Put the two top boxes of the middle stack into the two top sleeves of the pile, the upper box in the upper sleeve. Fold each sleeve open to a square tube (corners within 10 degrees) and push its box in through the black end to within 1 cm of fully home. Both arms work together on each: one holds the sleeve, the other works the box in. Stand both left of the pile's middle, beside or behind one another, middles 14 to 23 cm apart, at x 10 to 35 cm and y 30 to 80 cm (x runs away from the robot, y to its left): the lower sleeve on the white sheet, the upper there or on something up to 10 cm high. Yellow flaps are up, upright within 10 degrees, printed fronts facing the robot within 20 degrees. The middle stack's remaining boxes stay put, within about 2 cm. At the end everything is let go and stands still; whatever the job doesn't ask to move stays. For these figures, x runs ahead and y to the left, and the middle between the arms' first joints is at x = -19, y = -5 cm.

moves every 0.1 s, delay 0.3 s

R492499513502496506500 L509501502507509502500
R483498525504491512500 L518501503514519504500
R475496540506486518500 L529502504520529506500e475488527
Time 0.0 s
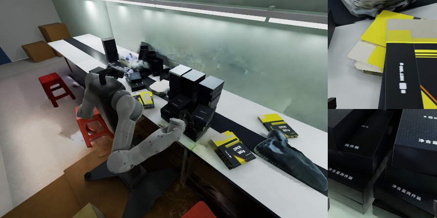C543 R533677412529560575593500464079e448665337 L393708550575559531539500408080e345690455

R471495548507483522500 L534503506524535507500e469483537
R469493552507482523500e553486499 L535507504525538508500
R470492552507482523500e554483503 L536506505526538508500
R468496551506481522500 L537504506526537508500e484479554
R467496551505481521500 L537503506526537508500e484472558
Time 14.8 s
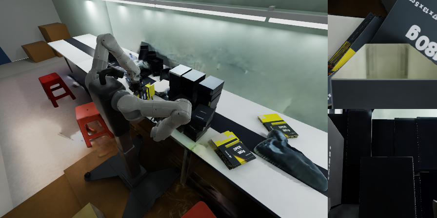C543 R512696465531502595500400502078e523627386 L437711531500600500420500560058e402577512

hold
R502498504501504500490 L500490500500500500490
R504497508501508500490 L501479500
R503498508501509501494e495519480 L515466499498489500490
R502500506501509502500e495521479 L527459497497478500490
R506501506500507502500 L538457500497474500490
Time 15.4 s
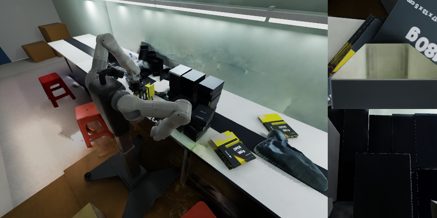C543 R513695466535500594499400501072e523628385 L437708531500600500420500560058e401576511

R505504511499503502500 L539459499496471500490e511493480
R507501516 L541460499496470500490e509496486
R507501517 L541460497495469500490
R506501515 L539461498496471500490
R505501514 L537463499496472500490
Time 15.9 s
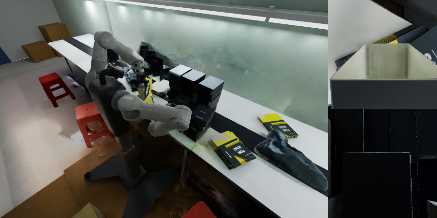C543 R516694472544500590500400500069e522634381 L451689528500600491402502519058e404571500

R503501510 L530471499497478500490e502502502
R502501507 L524477499497483500490e501502505
R501501504 L513488498498491499490
R500501502 L505496501
hold
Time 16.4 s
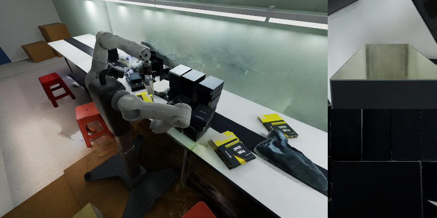C543 R519694478544500590500400500069e523634385 L468672526505599484404500470058e407570497

hold
hold
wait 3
R501500501500499500460
R501500501500499500460
R501499501500499499460
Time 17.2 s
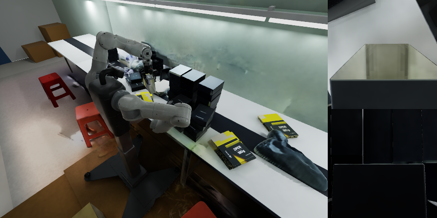C543 R519694479544500590500400500069e523634386 L471670526507598483406501466058e407570497

R501499502500500499460
R500499502500500500460
R500498501501500500460
R500496500
R500493500e500493502
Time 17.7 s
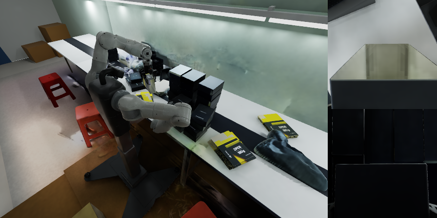C543 R520695479544500590500400500053e523633386 L471670526507598483406501466058e407570497

R494476498501499501490e497481488
R488459497502497501490
R484447495508489511490
R481444494513481521490
R481439496517478525490e475446468
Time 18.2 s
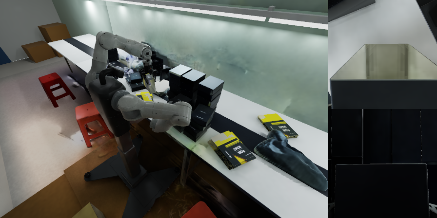C543 R517691478542502591502400502053e523629384 L471670526507598483406501466058e407570497

R477436498519475528490e477444485
R478448503513476531490e480446500
R480463507505479532490e483453508
R481478510498482531490
R481485511496483530490
